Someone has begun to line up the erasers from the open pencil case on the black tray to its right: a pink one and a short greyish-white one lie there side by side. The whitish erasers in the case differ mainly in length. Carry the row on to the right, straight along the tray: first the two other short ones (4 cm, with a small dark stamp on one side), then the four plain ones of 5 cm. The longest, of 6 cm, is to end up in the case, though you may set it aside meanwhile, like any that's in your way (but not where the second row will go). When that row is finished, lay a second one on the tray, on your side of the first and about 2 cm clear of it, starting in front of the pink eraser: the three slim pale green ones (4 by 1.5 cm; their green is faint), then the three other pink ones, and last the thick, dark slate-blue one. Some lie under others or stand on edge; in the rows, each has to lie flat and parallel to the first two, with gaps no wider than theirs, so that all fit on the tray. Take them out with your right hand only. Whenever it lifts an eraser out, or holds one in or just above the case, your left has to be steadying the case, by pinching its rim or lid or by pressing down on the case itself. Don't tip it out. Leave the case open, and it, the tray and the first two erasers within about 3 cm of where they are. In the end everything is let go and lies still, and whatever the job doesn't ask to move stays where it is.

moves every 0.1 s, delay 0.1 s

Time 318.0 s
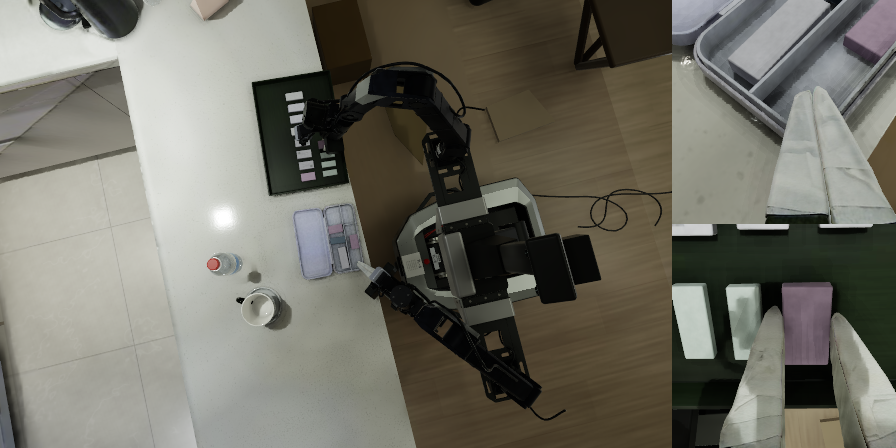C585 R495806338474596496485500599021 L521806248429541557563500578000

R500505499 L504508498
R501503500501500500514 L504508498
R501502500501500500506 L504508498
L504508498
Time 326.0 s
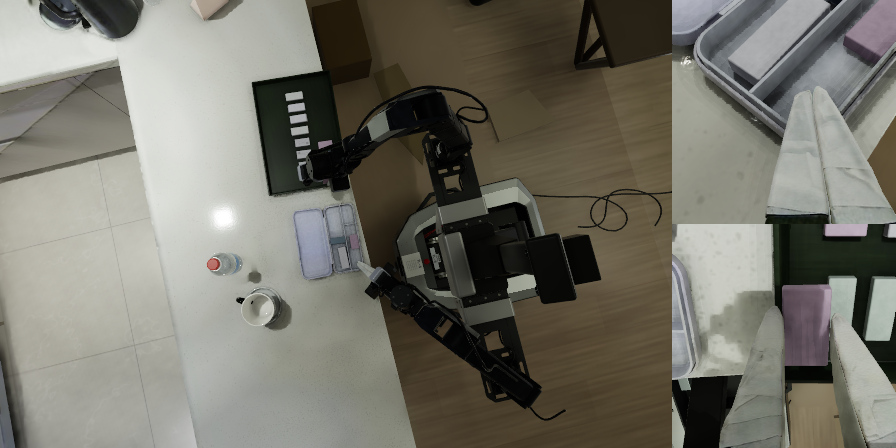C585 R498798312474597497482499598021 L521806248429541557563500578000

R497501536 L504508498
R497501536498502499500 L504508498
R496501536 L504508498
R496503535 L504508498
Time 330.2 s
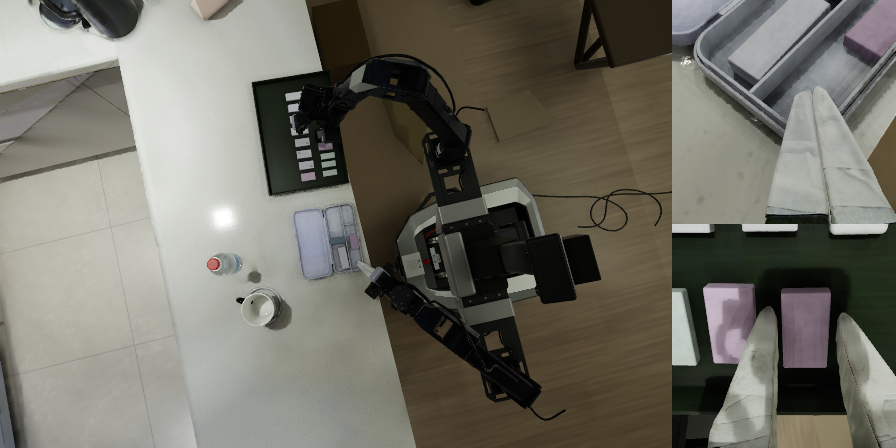C585 R494807346477597496484501599027 L521806248429541557563500578000

R499475487501500501523 L504508498
R503479473501500502523 L504508498
R509486467501498500513 L504508498
R514493468 L504508498
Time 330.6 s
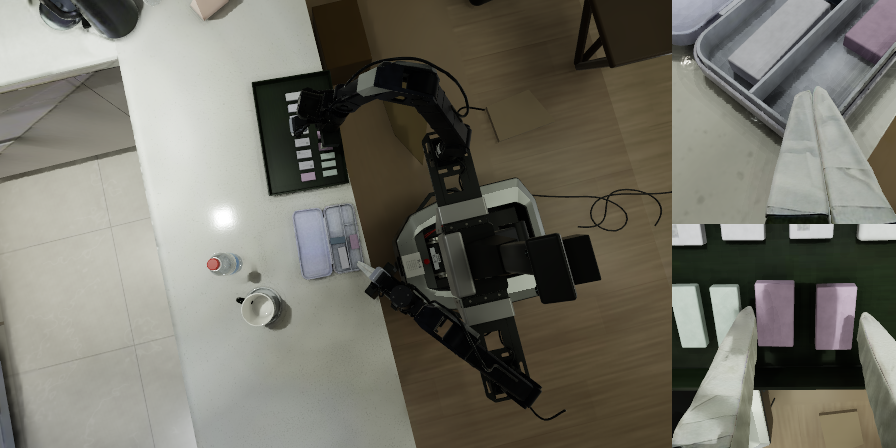C585 R494799339476597495485501599049 L521806248429541557563500578000

R514497467501500498500 L504508498
R514499465 L504508498
R514500465 L504508498
R514500465 L504508498
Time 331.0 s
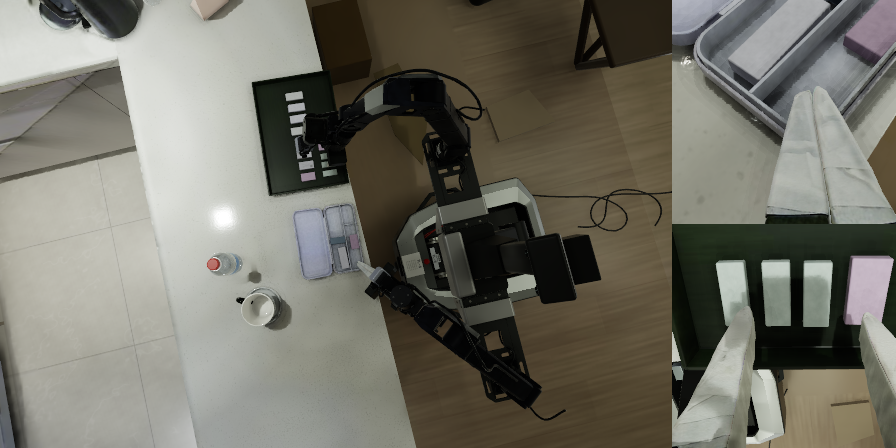C585 R499798326478598495485502599050 L521806248429541557563500578000

R514500465501498499500 L504508498
R513500465 L504508498
R512500465 L504508498
R512499466 L504508498
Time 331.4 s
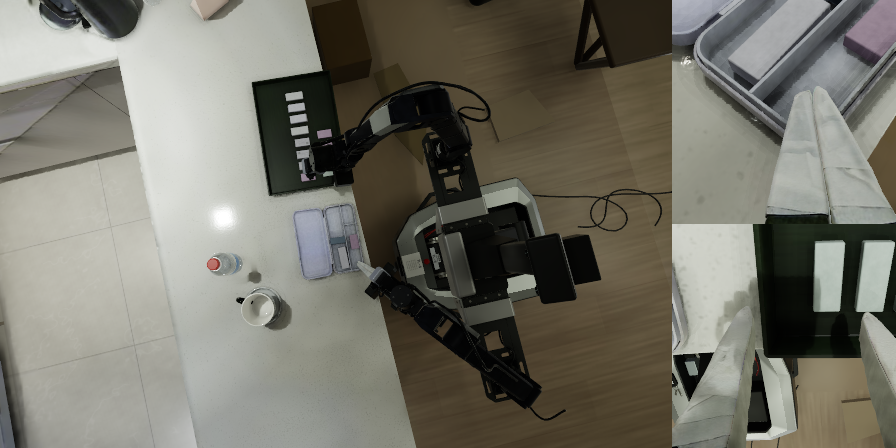C585 R503798312479598495485502599050 L521806248429541557563500578000

R511499465502499499500 L504508498
R511500465 L504508498
R509499465 L504508498
R510500465 L504508498
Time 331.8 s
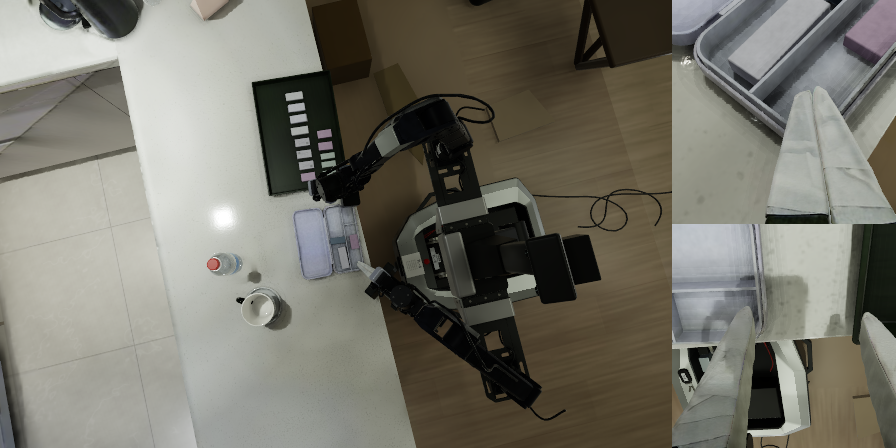C585 R508798297480598496485501599050 L521806248429541557563500578000

R510500465501499499500 L504508498
R510500465 L504508498
R509502466 L504508498
R509503466 L504508498
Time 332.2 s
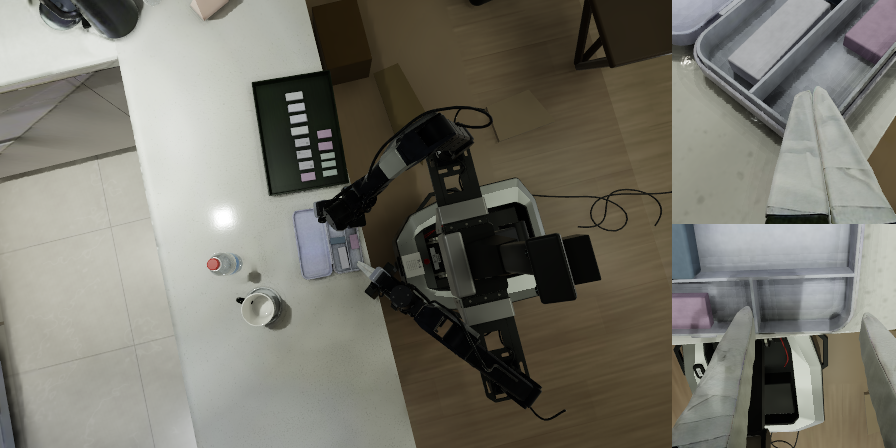C585 R512798284481598496485502599050 L521806248429541557563500578000

R509503469 L504508498
R505502481501498500500 L504508498
R503503486 L504508498
R503504487 L504508498
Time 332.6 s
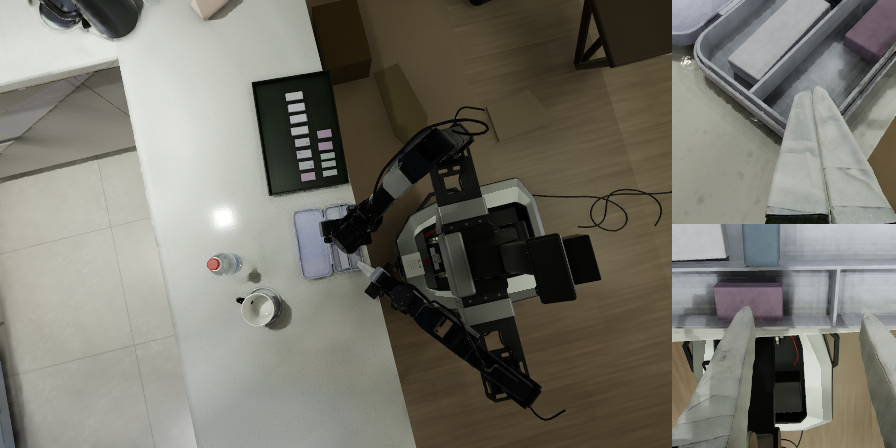C585 R515799273482598495483501598050 L521806248429541557563500578000

R504505486 L504508498
R503504488 L504508498
R501503492 L504508498
R501503494 L504508498
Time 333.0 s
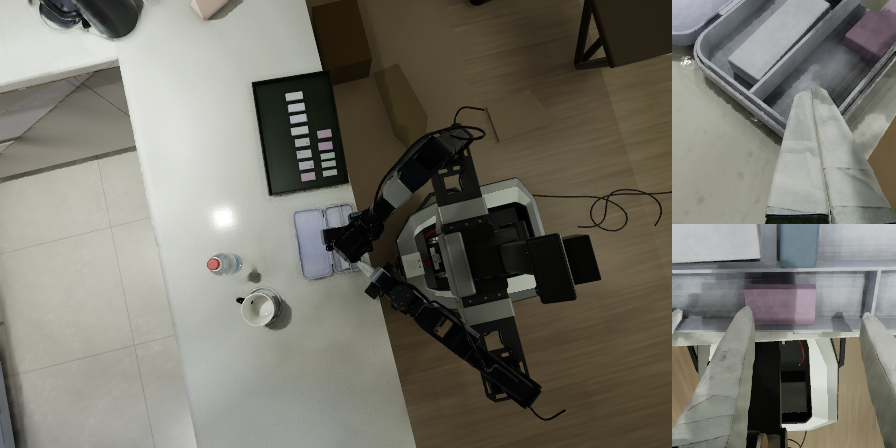C585 R516801268482598495483502598050 L521806248429541557563500578000

R501504495 L504508498
R501505495501501500500 L504508498
R501505496 L504508498
R500504496 L504508498
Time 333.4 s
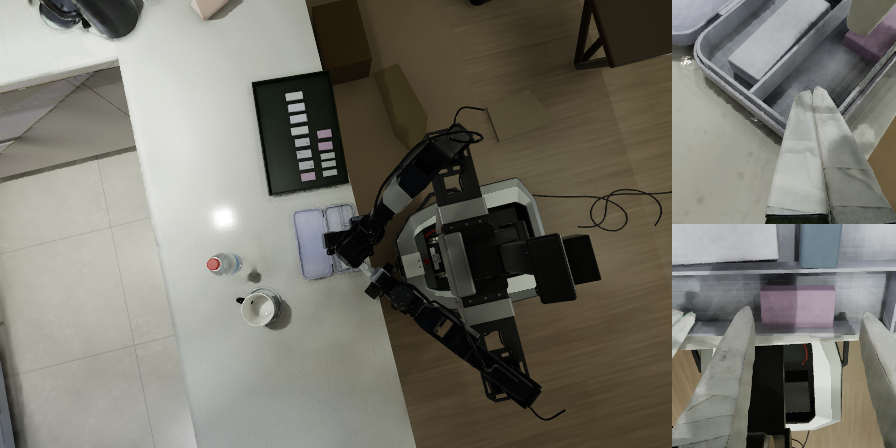C585 R517802265483598496483501599050 L521806248429541557563500578000

R499502498 L504508498
L504508498
L504508498
L504508498
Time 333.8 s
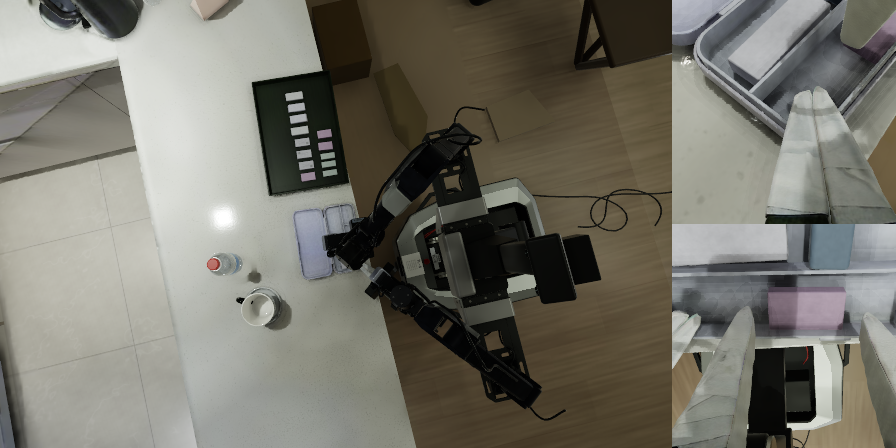C585 R517803264483598496483501599050 L521806248429541557563500578000

L504508498
L504508498
L504508498
L504508498
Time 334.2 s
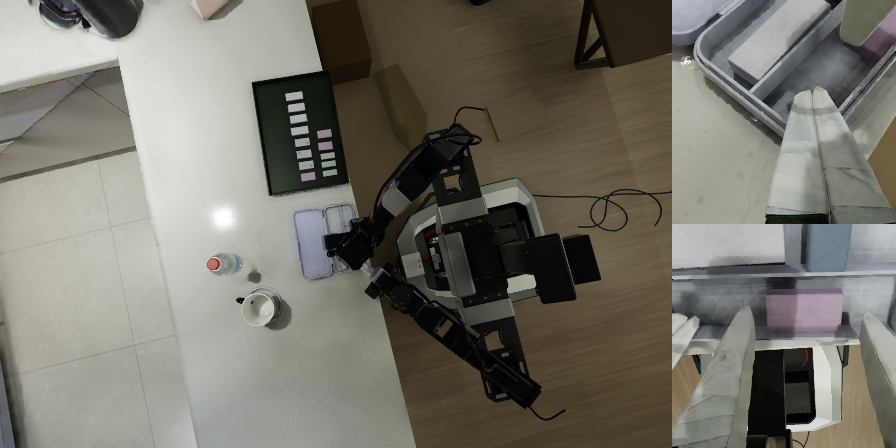C585 R517803265483598497484501599050 L521806248429541557563500578000

R501506501 L504508498
R501511501500501499500 L504508498
R502513502 L504508498
R503512502 L504508498
R502508501 L504508498
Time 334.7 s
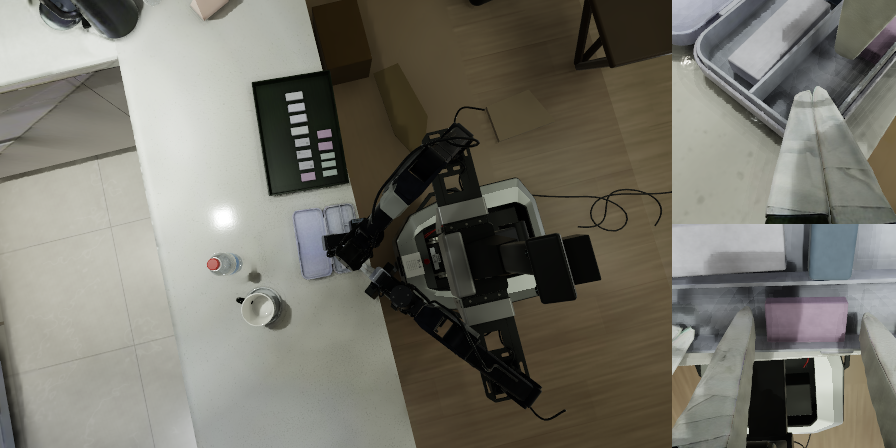C585 R517806265483598497484501599050 L521806248429541557563500578000

R501506501 L504508498
R501504501500500500484 L504508498
R501502501500500499484 L504508498
R501501501500500499491 L504508498
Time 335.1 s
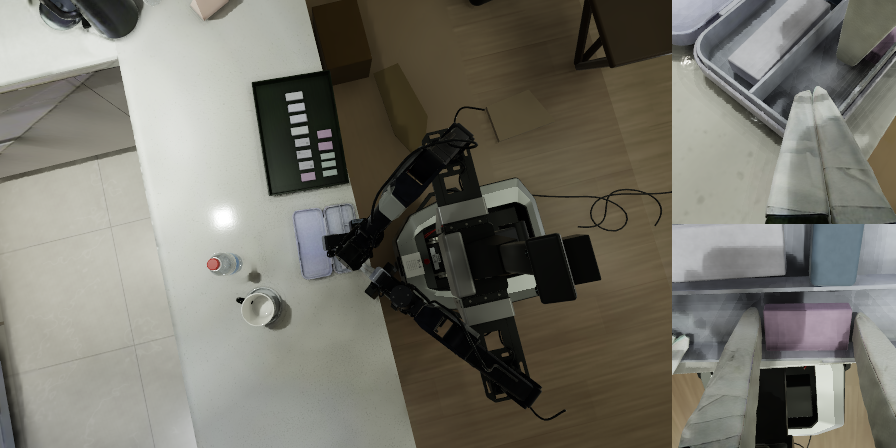C585 R517808265482598497484501599042 L521806248429541557563500578000

R501501500500500500494 L504508498
R502501500500500499494 L504508498
R501501501500500499494 L504508498
R499489499500500500504 L504508498
R498478498 L504508498
R494474510500507500500 L504508498
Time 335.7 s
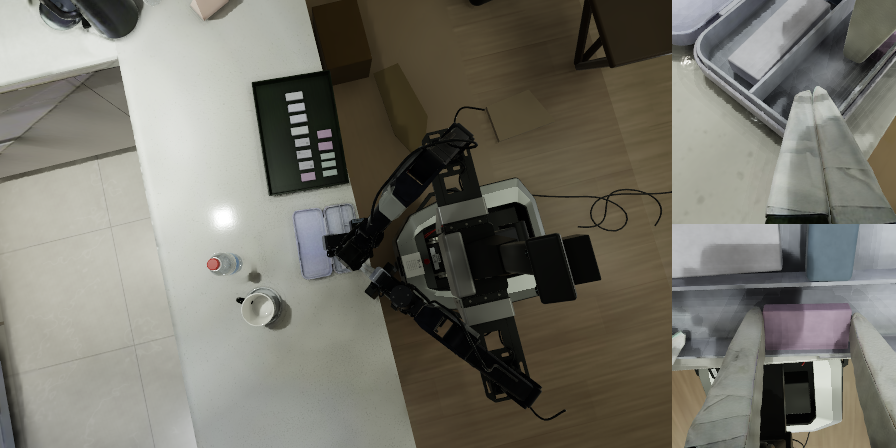C585 R517807265484599498484499599040 L521806248429541557563500578000

R490473523499515501500 L504508498
R490483536500517500500 L504508498
R490491539500517500500 L504508498
R495497531500513499500 L504508498
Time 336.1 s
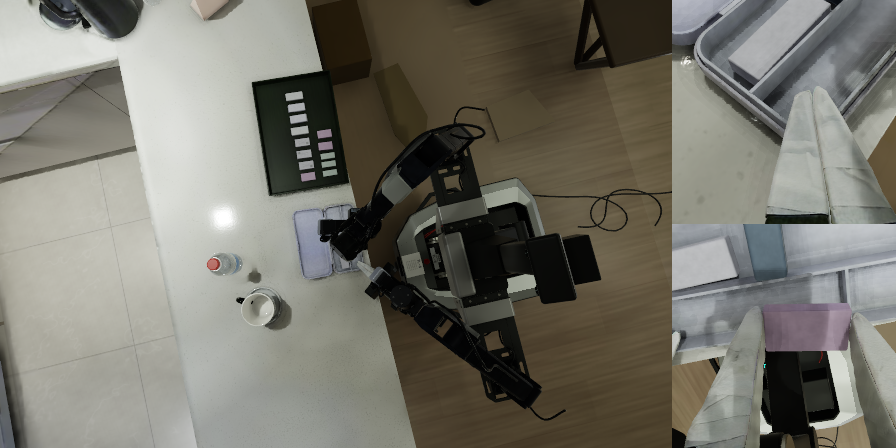C585 R514798273482598499503501600040 L521806248429541557563500578000

R495500531500513500500 L504508498
R494500535500515500500 L504508498
R495500530501512499500 L504508498
R493499530500513500500 L504508498
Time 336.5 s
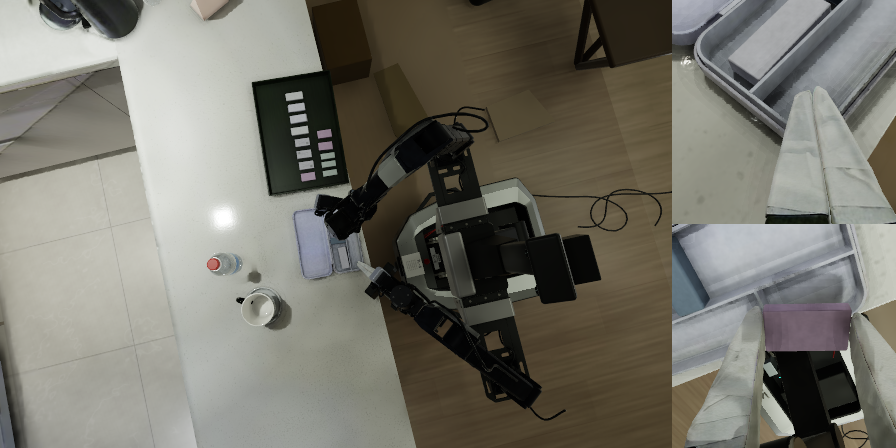C585 R512798286484599503521500598040 L521806248429541557563500578000

R492500533500515500500 L504508498
R494500529500513500500 L504508498
R493500529500513500500 L504508498
R493500532500515500500 L504508498
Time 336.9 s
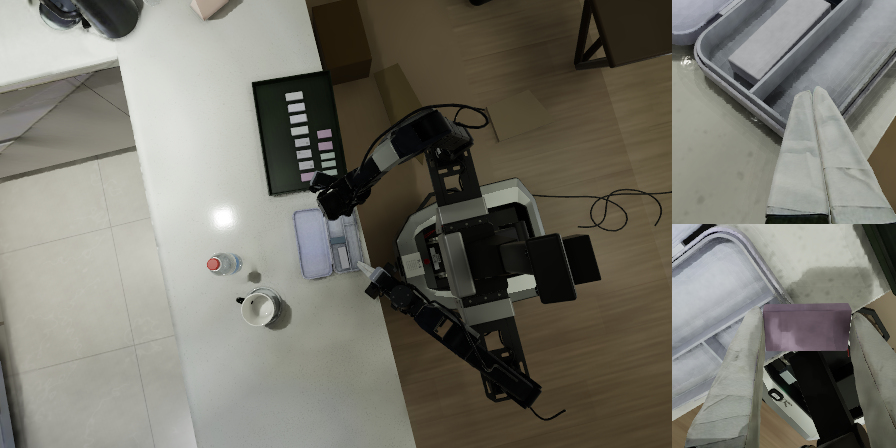C585 R509798297484599506539500592040 L521806248429541557563500578000

R493500528500513500500 L504508498
R493499529500513500500 L504508498
R492499533500515500500 L504508498
R494500528500513500500 L504508498
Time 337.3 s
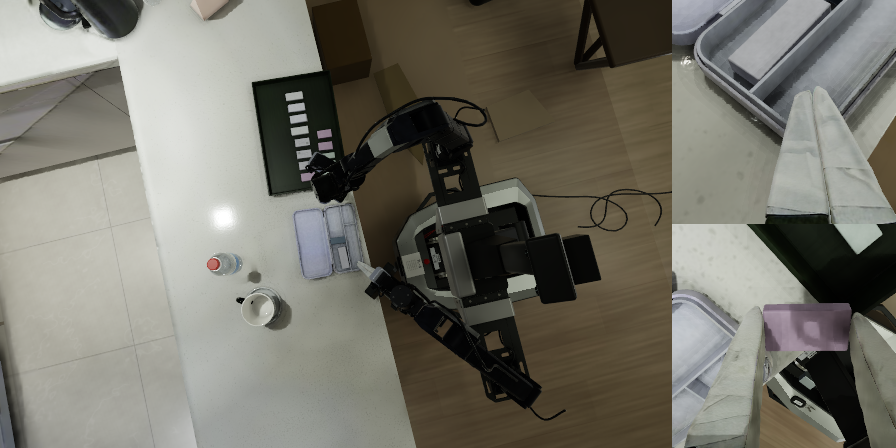C585 R506798307485599509555500583040 L521806248429541557563500578000

R494500529500513500500 L504508498
R493500532500515500500 L504508498
R494500528500513500500 L504508498
R493499528499513500500 L504508498
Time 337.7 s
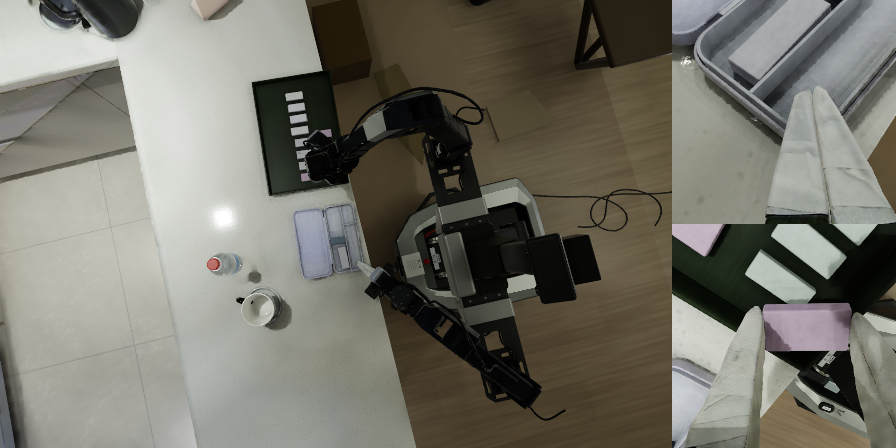C585 R503798319487598512570500571040 L521806248429541557563500578000

R491499531499515500500 L504508498
R492500528499513500500 L504508498
R493501528500513499500 L504508498
R493501531499515499500 L504508498
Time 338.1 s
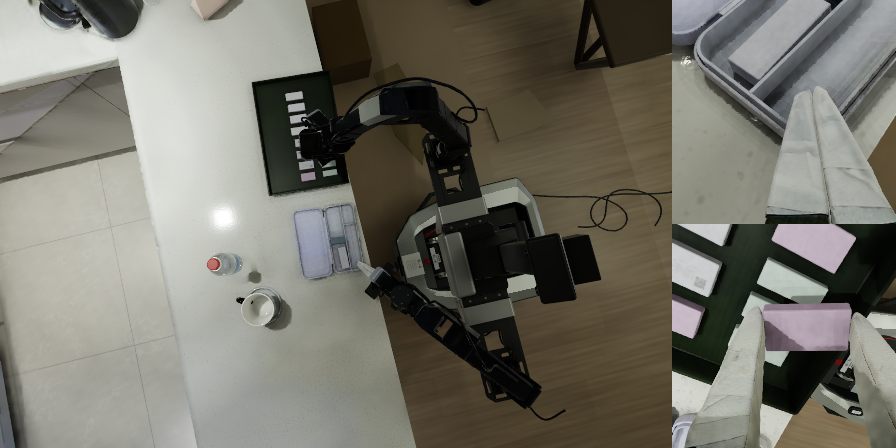C585 R500797330489598514582501557040 L521806248429541557563500578000

R493501526499512500500 L504508498
R493502528499513500500 L504508498
R492504528499514500500 L504508498
R493504526499513500500 L504508498
